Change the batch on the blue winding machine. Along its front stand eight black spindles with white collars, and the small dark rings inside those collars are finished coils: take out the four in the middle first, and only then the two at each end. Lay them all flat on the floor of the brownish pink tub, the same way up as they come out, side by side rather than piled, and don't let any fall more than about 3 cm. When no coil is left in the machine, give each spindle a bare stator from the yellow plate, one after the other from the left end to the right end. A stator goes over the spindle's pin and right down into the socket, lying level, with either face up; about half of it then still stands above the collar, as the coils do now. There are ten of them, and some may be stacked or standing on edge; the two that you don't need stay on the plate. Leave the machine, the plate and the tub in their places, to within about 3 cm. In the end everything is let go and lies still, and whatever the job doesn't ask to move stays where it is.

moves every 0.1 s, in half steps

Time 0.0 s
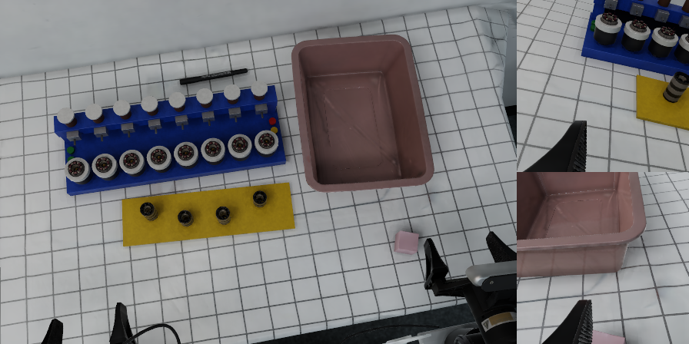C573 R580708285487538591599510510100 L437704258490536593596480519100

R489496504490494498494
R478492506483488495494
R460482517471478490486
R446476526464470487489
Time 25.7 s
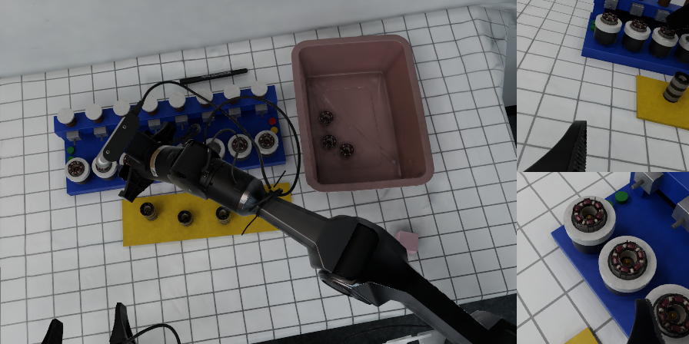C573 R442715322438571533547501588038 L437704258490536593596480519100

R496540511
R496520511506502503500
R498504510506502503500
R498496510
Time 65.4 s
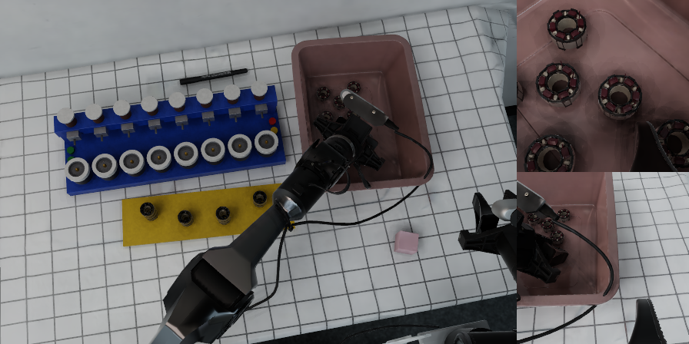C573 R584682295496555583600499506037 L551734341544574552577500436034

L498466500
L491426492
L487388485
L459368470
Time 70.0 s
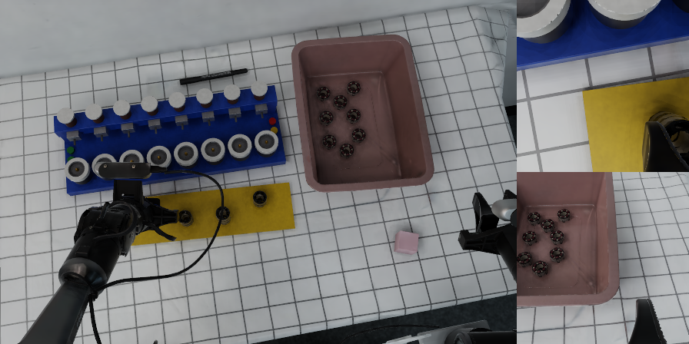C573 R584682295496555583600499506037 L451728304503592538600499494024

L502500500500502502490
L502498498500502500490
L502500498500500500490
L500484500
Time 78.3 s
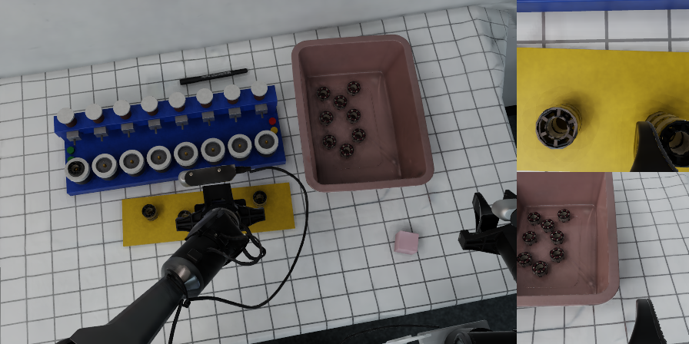C573 R584682295496555583600499506037 L486728302497592538599499510034

hold
hold
hold
hold
L500500500498500500479
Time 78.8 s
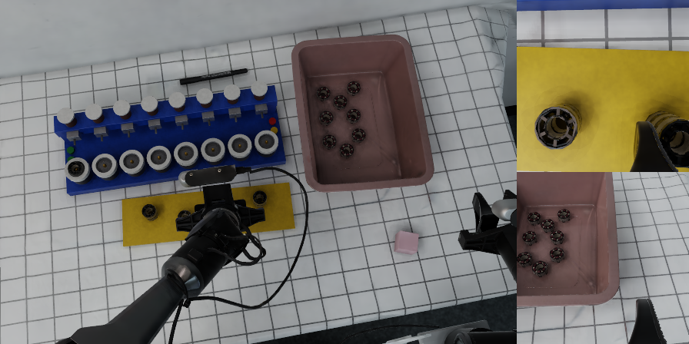C573 R584682295496555583600499506037 L486728302497592538600499510029

L500500500500500500480
L500500500500500500490
L500498500500500502490
L500500500500500500490
L500482500
L500462500
L480426508
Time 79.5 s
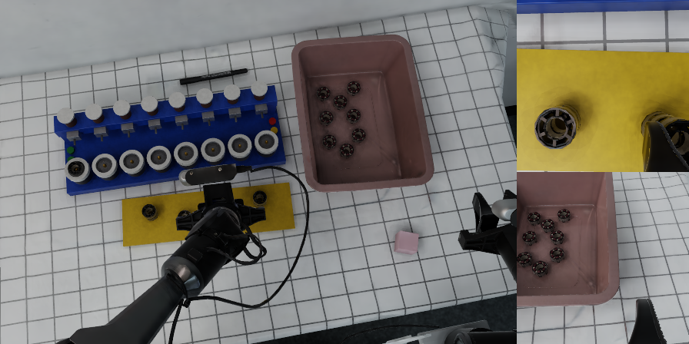C573 R584682295496555583600499506037 L486726302497592538600499509024

L461396515
L412416532
L371450547500496502490
L349478557
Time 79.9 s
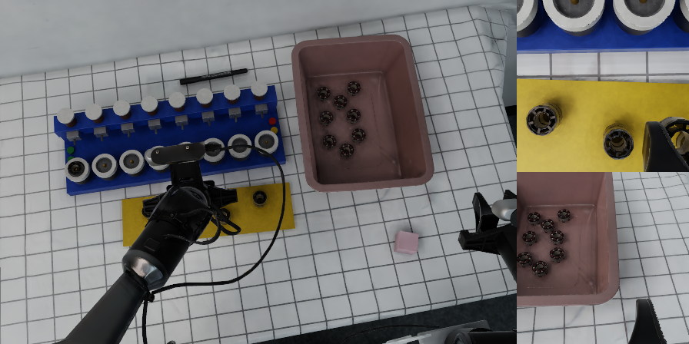C573 R584682295496555583600499506037 L471715307496593537599500511024

L346486560
L349486563
L351488565
L362494561504500499490
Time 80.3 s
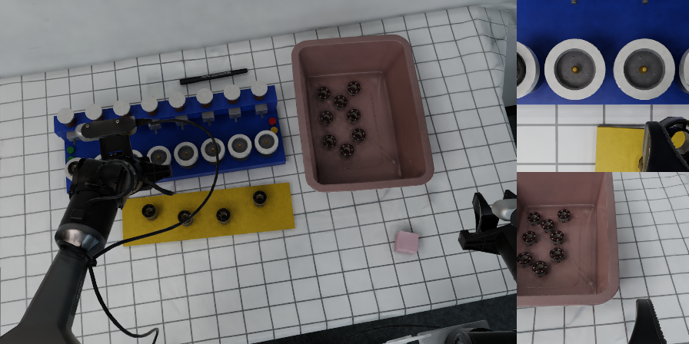C573 R584682295496555583600499506037 L445715317496593536599500512024

L373500557
L415512539
L455524524
L483516513
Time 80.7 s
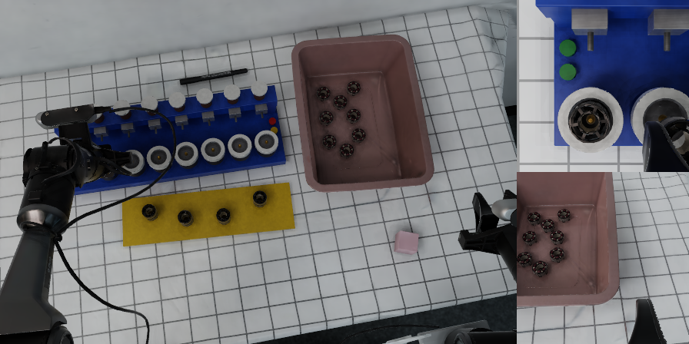C573 R584682295496555583600499506037 L432718322496593536599499512024

L494504511
L497498506
L497498504
L497496504
L497496504
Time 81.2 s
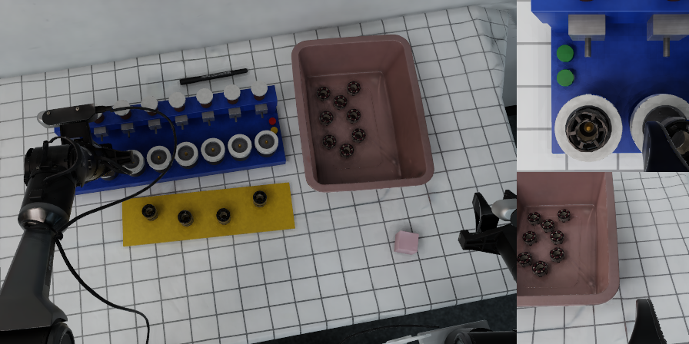C573 R584682295496555583600499506037 L432718323496593537599499512024

L498498502
hold
hold
hold
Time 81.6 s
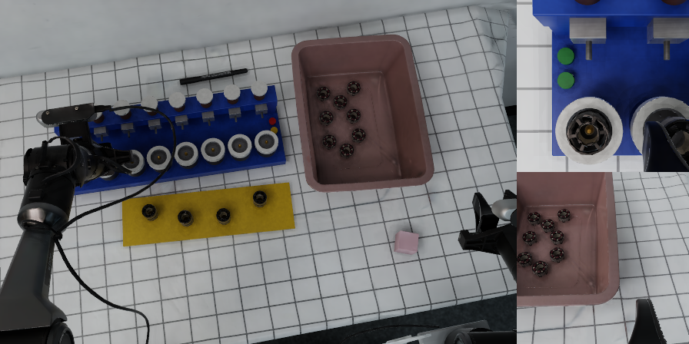C573 R584682295496555583600499506037 L432718323497593537599499512024

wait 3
L498508498498500500490
L498516498496500501490
L498520498494500501490
L500524498494500499490
L500520498494500501490
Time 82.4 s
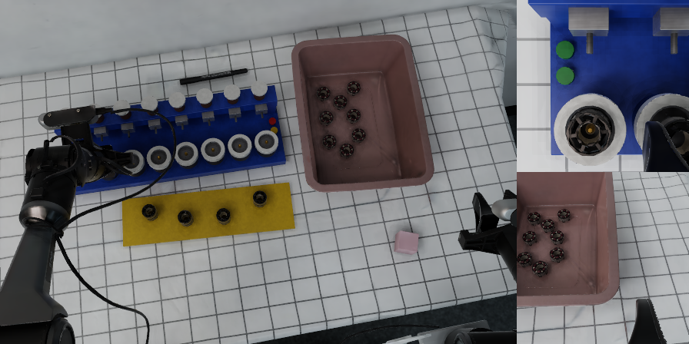C573 R584682295496555583600499506037 L431721323497594535599499512024

L498516500
L500512502
L500510502
L500510502
L500510502
L500510502
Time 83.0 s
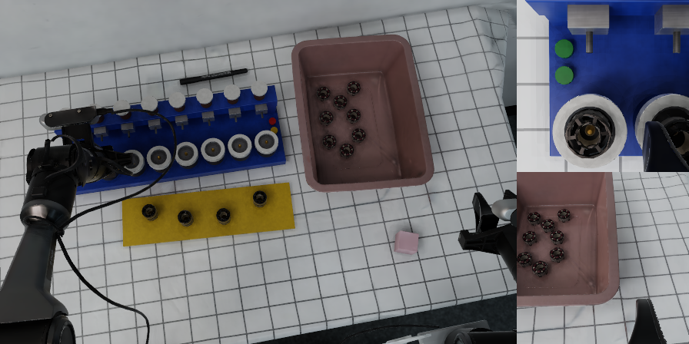C573 R584682295496555583600499506037 L431722323497594535599499512024

L500510502
L498510500
L498508498
hold
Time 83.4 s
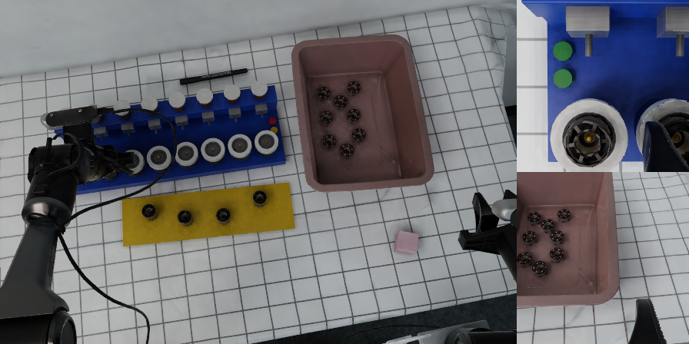C573 R584682295496555583600499506037 L431723324497594534599499512024

hold
L500500498498500500514
L500498498498500500510
L500486492498500500505
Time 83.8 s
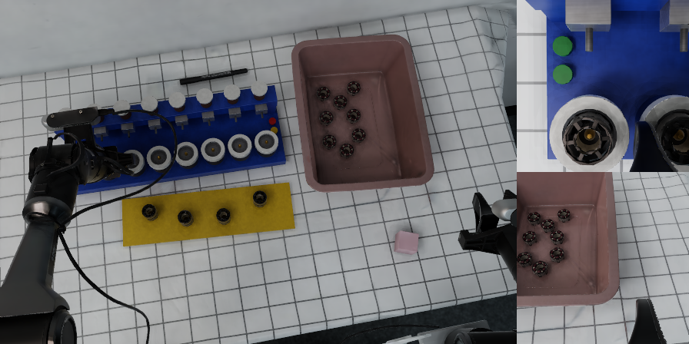C573 R584682295496555583600499506037 L431724323497594533599499512034

L502468490
L503452484
L503438482
L527442464506504499500
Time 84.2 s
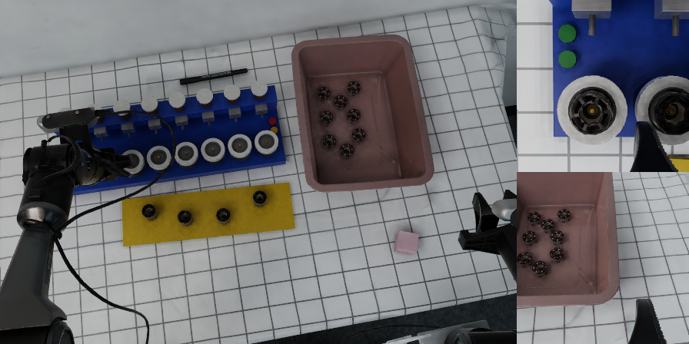C573 R584682295496555583600499506037 L432718320497595532599499513034

L551450447510508500500
L587480431514514501500
L612504428520520500500
L595542449518516499500
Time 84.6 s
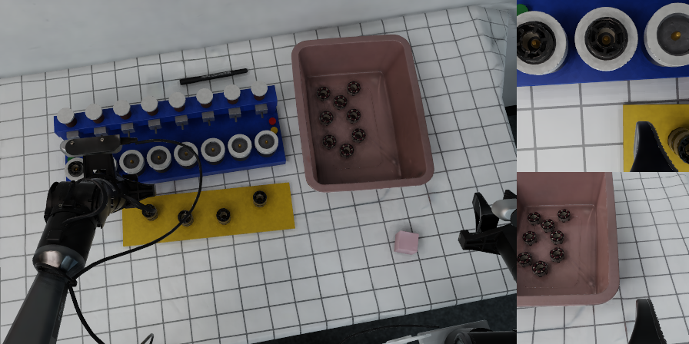C573 R584682295496555583600499506037 L445717307499593537600499505034

L569570468515510499500
L536564491511504498500
L518550501509502498500
L509526506507500497500
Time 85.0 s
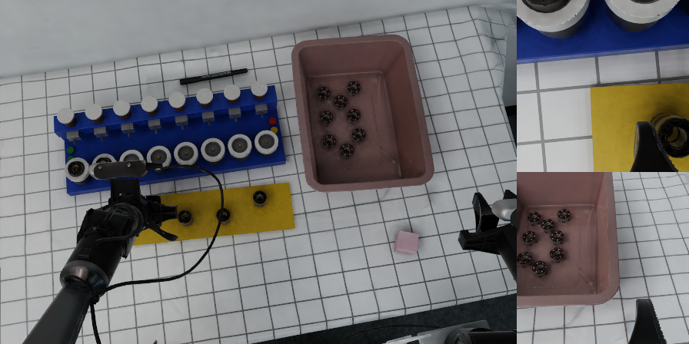C573 R584682295496555583600499506037 L450726304500592540600499503034

L507508507506500499500
L507500505
L507498503
L507498503
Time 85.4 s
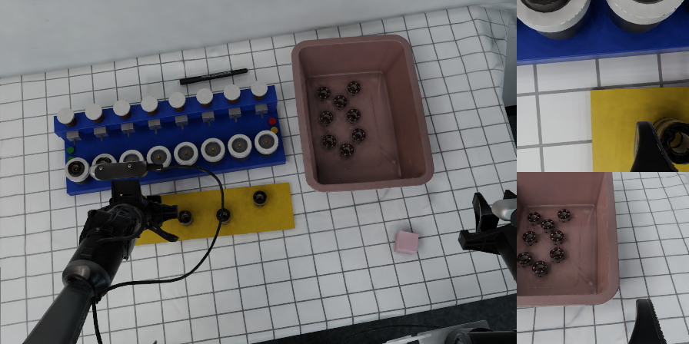C573 R584682295496555583600499506037 L450728305499591541600499503034

L507500503
L506500501
L504500501
hold
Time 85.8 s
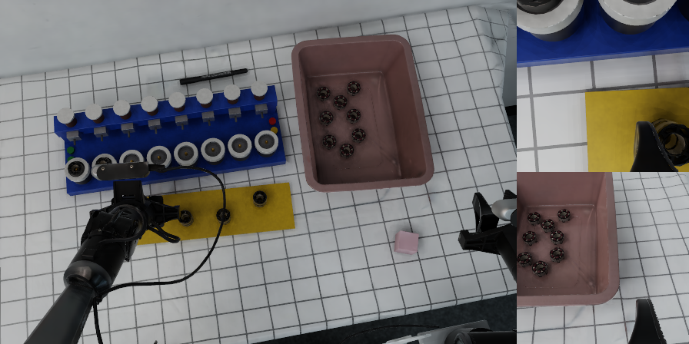C573 R584682295496555583600499506037 L451728305500591542600499503034

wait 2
L502504498498500500500
L505510497496500499500
L503516494494500501500
L501522494492500500500
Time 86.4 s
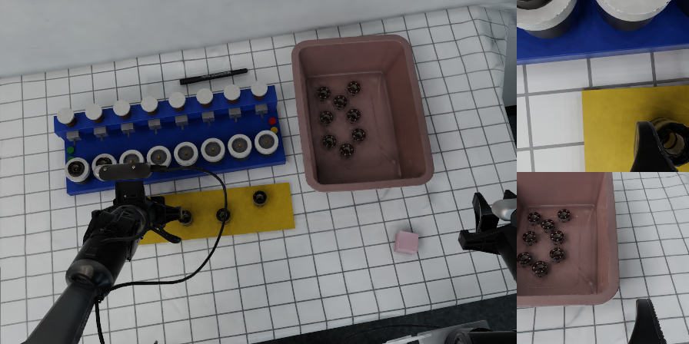C573 R584682295496555583600499506037 L452729304500591541600499502034

L499518494492500500500
L499514496
L498506498
L498504498
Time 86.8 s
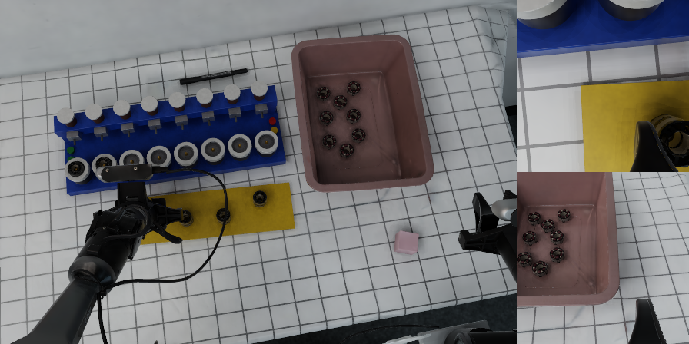C573 R584682295496555583600499506037 L452731304500592539600499502034

hold
hold
L498502500498500500480
L498502500498500500480
L498500500498500500490
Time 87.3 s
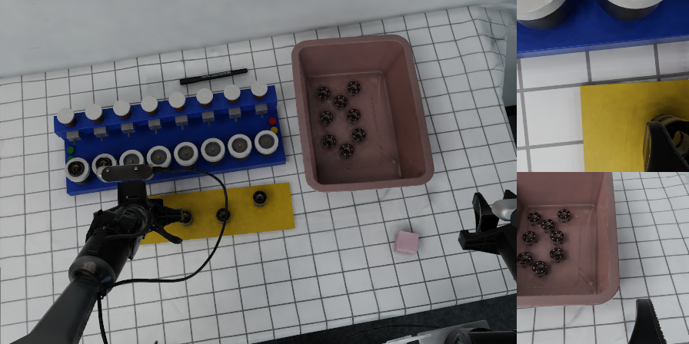C573 R584682295496555583600499506037 L452731304500592539600499501024

L498500500498498500490
L498500500498498500490
L498486500
L498470500
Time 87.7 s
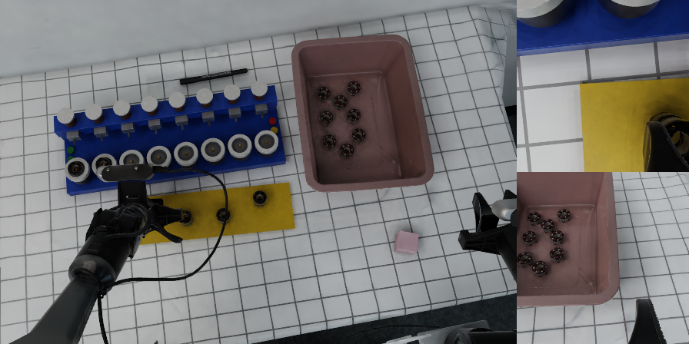C573 R584682295496555583600499506037 L452731303500593537600499502024

L497430504
L498392510
L482396553
L464420593
